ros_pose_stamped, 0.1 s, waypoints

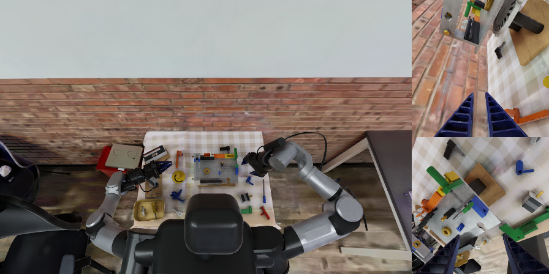R 355 -215 277, 17 31 -93, -65 -68 -34, 60. L 422 194 163, 38 -92 -12, -41 -5 -91, 18. Camera 25 -4 1296, 45 0 -89, -1 -100 0
right_pose: {position: {x: 0.3554, y: -0.2152, z: 0.2772}, orientation: {x: -0.916, y: 0.359, z: -0.023, w: 0.179}}
right_gripper: {position: 0.0604}
left_pose: {position: {x: 0.4221, y: 0.1944, z: 0.1634}, orientation: {x: 0.293, y: -0.688, z: 0.664, w: 0.003}}
left_gripper: {position: 0.0176}

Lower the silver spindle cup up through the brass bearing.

right_pose: {position: {x: 0.3545, y: -0.2202, z: 0.2682}, orientation: {x: -0.921, y: 0.344, z: -0.039, w: 0.178}}
right_gripper: {position: 0.0614}
left_pose: {position: {x: 0.4299, y: 0.2073, z: 0.1687}, orientation: {x: 0.296, y: -0.688, z: 0.663, w: 0.002}}
left_gripper: {position: 0.0167}
